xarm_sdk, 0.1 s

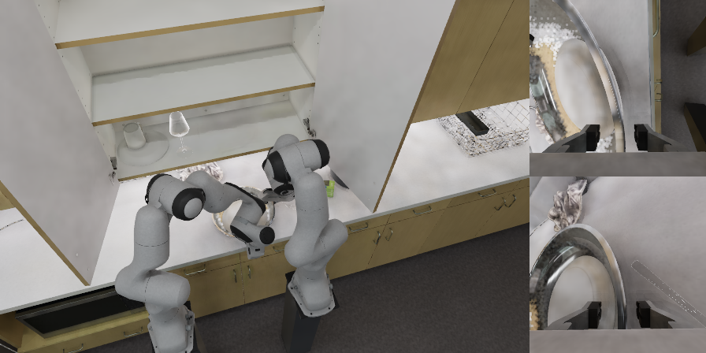R 427 -252 56, 20 50 -84, 11 -87 -49, 39. L 269 -89 54, 55 19 -81, -83 12 -54, 39. Camera -616 84 1541, 62 -18 -76, -28 -96 0
right.set_servo_cartesian([426.7, -252.5, 55.8, -149.8, -13.0, -0.5])
right.set_gripper_position(429)
left.set_servo_cartesian([269.1, -89.1, 54.3, -146.4, 13.0, -89.9])
left.set_gripper_position(425)

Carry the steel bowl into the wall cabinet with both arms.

right.set_servo_cartesian([426.5, -252.4, 56.0, -149.8, -13.0, -0.5])
right.set_gripper_position(419)
left.set_servo_cartesian([268.9, -89.0, 54.5, -146.5, 12.9, -89.8])
left.set_gripper_position(414)
